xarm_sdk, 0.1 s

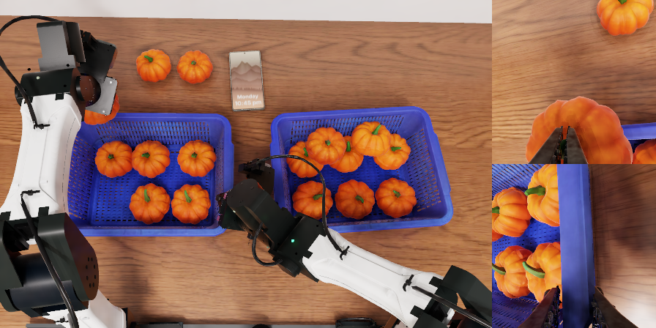R 267 65 95, 50 50 -71, 1 -82 -58, 17. L 463 322 178, 51 13 -85, -17 -96 -24, 5. Camera 46 35 896, 35 -1 -94, 1 -100 1
right.set_servo_cartesian([267.0, 65.4, 94.6, -140.8, -24.3, -18.2])
right.set_gripper_position(160)
left.set_servo_cartesian([462.9, 322.4, 178.0, -164.0, -27.8, -17.6])
left.set_gripper_position(47)

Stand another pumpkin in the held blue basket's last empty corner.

right.set_servo_cartesian([266.4, 63.9, 91.7, -141.7, -24.3, -17.6])
right.set_gripper_position(0)
left.set_servo_cartesian([383.7, 325.0, 185.8, -161.4, -32.1, 4.0])
left.set_gripper_position(0)
